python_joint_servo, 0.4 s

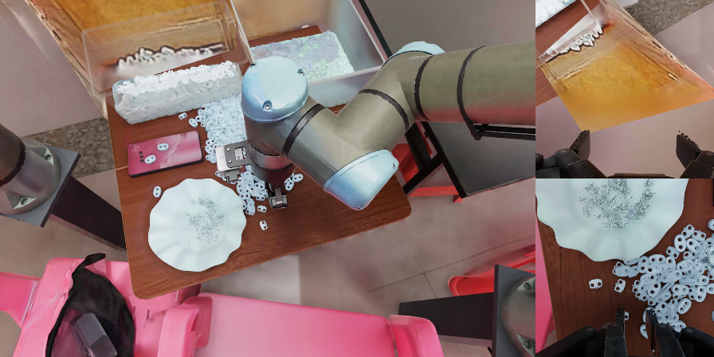R joints 154 -71 117 -135 -90 128, 108 15 70, 0 0 -100, 90 44 0, 24. L joints 73 -126 112 -103 -82 -15, 373 563 461, 46 1 -89, -2 100 1, 88. Camera -120 -36 700, 36 9 -93, 27 -96 1
right.servo_j([2.681, -1.241, 2.034, -2.365, -1.574, 2.237])
right.gripper.move(0.024)
left.servo_j([1.273, -2.198, 1.956, -1.796, -1.433, -0.265])
left.gripper.move(0.088)

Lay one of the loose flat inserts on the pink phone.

right.servo_j([2.668, -1.185, 2.139, -2.526, -1.574, 2.231])
